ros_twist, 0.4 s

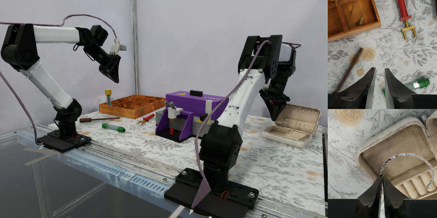R 485 -365 84, 20 20 -96, 68 -74 -1, 3. L 265 288 219, 73 -20 -65, -26 -97 0, 13. Camera -482 -471 350, 81 53 -26, 55 -84 -1

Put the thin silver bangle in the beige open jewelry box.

right_twist: {linear: {x: 0.000, y: 0.000, z: 0.000}, angular: {x: 0.00, y: 0.00, z: 0.00}}
right_gripper: {position: 0.000}
left_twist: {linear: {x: 0.000, y: 0.000, z: 0.000}, angular: {x: 0.00, y: 0.00, z: 0.00}}
left_gripper: {position: 0.014}
